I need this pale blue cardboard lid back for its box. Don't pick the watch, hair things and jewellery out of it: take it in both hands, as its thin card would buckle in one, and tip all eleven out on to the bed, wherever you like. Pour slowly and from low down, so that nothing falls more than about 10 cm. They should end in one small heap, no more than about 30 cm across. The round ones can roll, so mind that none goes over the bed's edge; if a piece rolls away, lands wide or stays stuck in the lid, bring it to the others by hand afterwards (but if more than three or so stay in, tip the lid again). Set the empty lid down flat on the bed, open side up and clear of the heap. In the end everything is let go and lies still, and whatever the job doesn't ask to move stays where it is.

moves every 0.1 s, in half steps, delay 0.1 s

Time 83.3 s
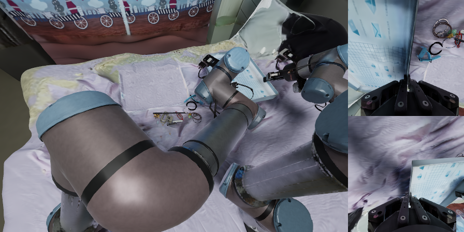C565 R613658372474587542404480481004 L548661375499587549404513475004

R522576586526484502496 L521572554524484502496
R517564569522488502496 L516562545520488502496
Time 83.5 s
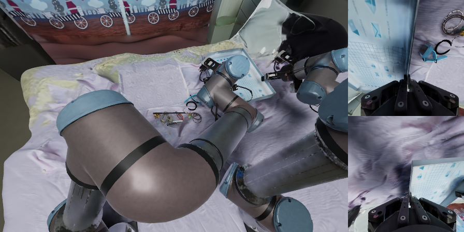C565 R614662377472584546405481476004 L550666378497585553405514472004

R513556551518492502496 L513552533516492502496
R507548533512496503496 L508544523512496503496
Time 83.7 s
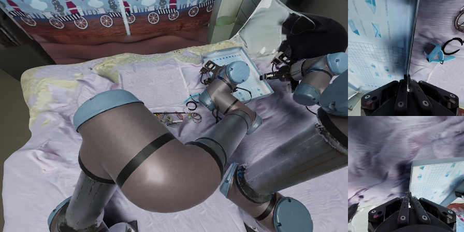C565 R615666381470582549405482473004 L551670381495582557406515470004

R506542524510498501496 L506540518510498503496
R503538516508498501496 L503536512508500501496
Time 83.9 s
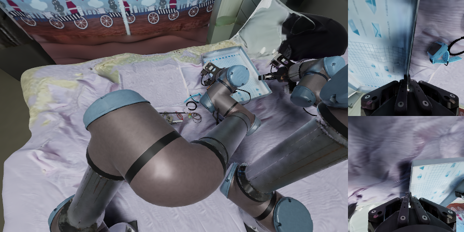C565 R615669383469580551406482472004 L551672382494581559406516470004

R503538512506500501496 L503536510506500501496
R501534508 L501532508
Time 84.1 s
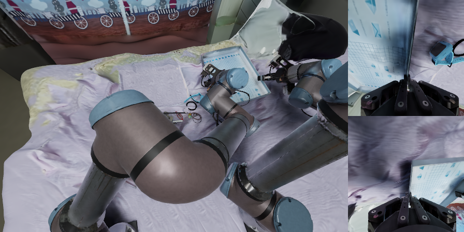C565 R616671384469579553406482471004 L551674383494579560406516470004

R501532506504500502496 L501530506
R500526504 L500524504502500502496
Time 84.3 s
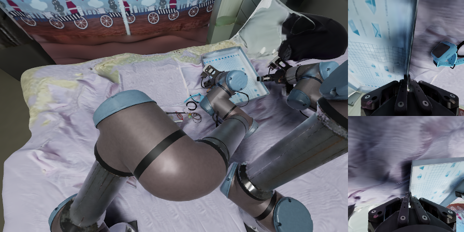C565 R616673385469579553406482471004 L551676384494579561406516470004

R500520504 L500520502
R500514502 L500514502
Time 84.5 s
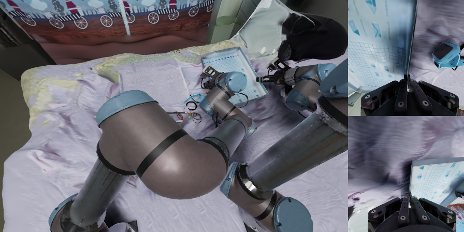C565 R616675385469578554406482471004 L551677384494579561406516470004

R500508502 L500508500
R500504500 L500506500
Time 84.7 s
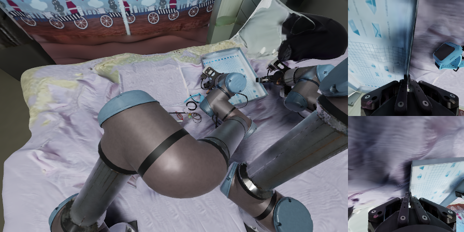C565 R616676385469578554406482471004 L552678384494578562406516470004

hold
hold
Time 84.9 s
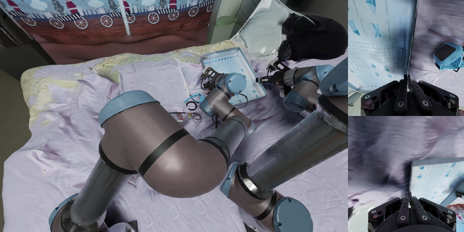C565 R616676385469578554406482471004 L552678384494578562406516470004

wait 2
R500500500500500500524 L498500500500500500524
R500500500500500500524 L498500500500500500524
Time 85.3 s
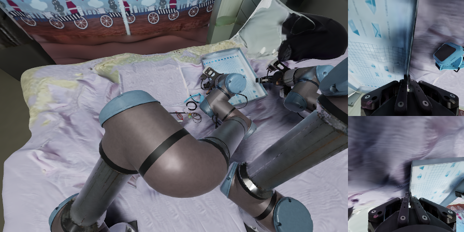C565 R616676385469578554406482471004 L552679384494578562406516470004

R500500500500500500524 L498500500500500500524
R500500500500500500524 L500500500500500500524
